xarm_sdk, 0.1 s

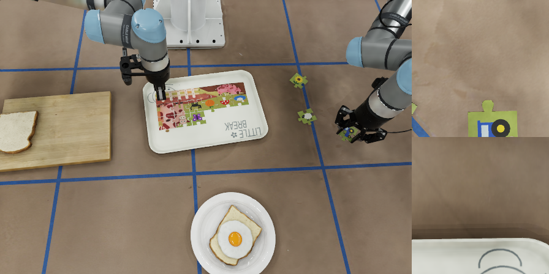R 332 -104 17, 0 -1 -100, -99 -10 0, 0. L 529 456 66, 0 0 -100, 67 74 0, 45. Camera 852 -40 828, -41 8 -91, 8 100 5
right.set_servo_cartesian([331.6, -104.2, 17.2, 179.8, -0.3, -84.3])
right.set_gripper_position(0)
left.set_servo_cartesian([528.6, 456.4, 66.2, -179.8, 0.0, 137.9])
left.set_gripper_position(436)

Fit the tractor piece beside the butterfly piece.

right.set_servo_cartesian([331.7, -104.3, 17.2, 179.8, -0.3, -84.3])
right.set_gripper_position(1)
left.set_servo_cartesian([527.4, 456.8, 109.0, -179.8, 0.0, 155.5])
left.set_gripper_position(337)
